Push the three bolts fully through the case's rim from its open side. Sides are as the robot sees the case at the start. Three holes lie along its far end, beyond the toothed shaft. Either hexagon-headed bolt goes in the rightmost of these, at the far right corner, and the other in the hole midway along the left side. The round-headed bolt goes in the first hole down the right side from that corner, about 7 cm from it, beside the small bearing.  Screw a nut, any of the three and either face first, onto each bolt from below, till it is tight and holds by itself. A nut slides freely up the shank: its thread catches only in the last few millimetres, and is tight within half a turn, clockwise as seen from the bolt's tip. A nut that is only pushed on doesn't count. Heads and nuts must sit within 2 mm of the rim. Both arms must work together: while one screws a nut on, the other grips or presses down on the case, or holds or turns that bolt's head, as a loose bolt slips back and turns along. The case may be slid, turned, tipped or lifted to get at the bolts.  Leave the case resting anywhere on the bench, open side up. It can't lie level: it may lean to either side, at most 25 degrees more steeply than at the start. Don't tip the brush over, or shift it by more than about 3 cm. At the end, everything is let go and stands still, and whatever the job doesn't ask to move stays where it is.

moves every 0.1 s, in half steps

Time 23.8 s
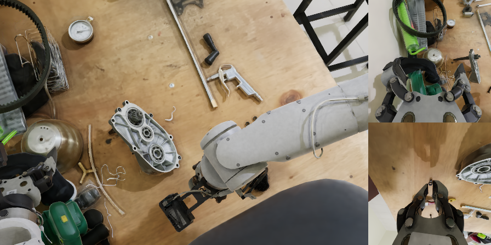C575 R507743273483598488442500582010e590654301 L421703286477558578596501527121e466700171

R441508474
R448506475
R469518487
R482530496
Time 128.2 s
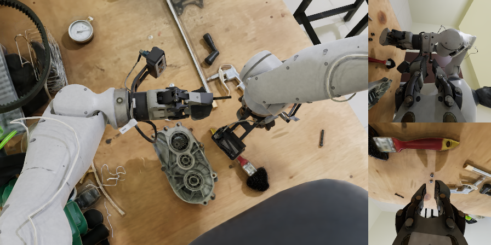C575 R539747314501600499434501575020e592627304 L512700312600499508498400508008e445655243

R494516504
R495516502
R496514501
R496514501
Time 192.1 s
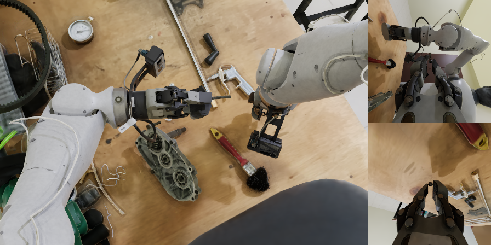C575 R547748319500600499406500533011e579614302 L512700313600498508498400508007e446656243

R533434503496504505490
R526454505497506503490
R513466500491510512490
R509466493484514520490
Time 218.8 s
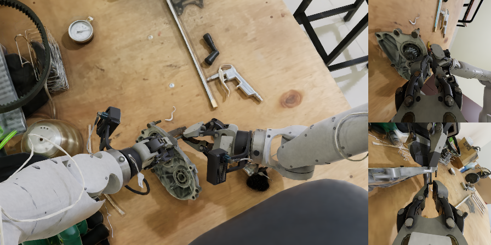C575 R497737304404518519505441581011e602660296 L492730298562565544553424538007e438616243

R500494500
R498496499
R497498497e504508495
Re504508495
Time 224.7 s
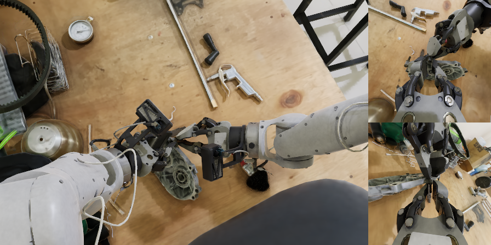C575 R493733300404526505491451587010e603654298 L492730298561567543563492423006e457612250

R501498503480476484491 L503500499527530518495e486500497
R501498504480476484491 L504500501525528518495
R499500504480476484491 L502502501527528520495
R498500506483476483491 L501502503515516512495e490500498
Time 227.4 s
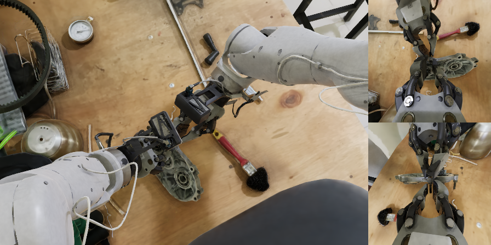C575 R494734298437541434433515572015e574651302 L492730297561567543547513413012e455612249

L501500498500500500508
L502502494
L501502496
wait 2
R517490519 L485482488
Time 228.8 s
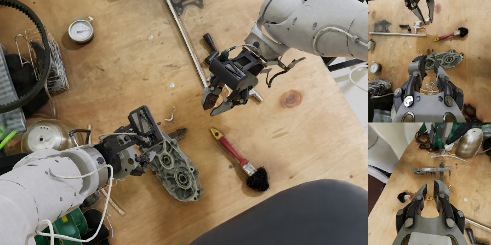C575 R510718310437541434433514573016e583638305 L485712294561567542546512412016e451595241

L496494505
L495494507
L495496507
L498496506
L499498504
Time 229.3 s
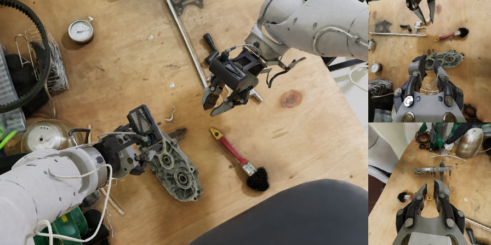C575 R510718310437541434433515573016e583638305 L485711294561567542547513412016e451595241

hold
hold
hold
hold
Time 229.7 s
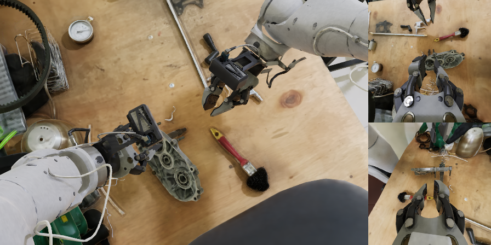C575 R510718310437541434433515573016e583638305 L485711295561567542547513412016e451595241

hold
hold
hold
hold
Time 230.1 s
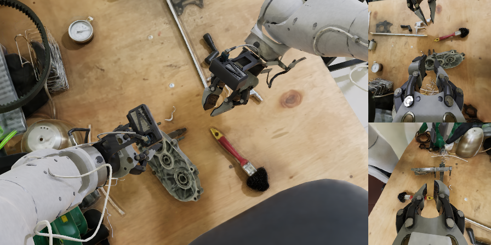C575 R511718310437541434433515573016e583638305 L485711295561567542547513412016e451595241

hold
hold
hold
hold
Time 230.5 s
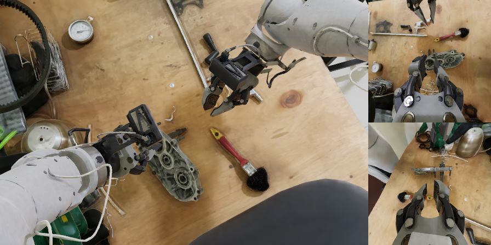C575 R511718310437541434433515573016e583638305 L485711295561567542547513412016e451595241

done
